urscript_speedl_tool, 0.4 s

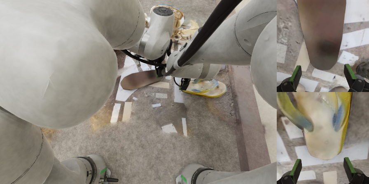R 219 669 388, -1 100 0, -23 0 -97, 90. L 72 627 445, 0 100 0, -25 0 97, 91. Camera 700, -4 90 44, 100 4 0

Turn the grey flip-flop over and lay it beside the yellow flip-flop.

speedl(in_tool([0.000, 0.000, -0.111, 0.00, 0.00, 0.00]), a=5) # right
rq_move(1) # right
speedl(in_tool([0.003, 0.003, 0.064, 0.01, 0.00, 0.02]), a=5) # left
rq_move(0) # left
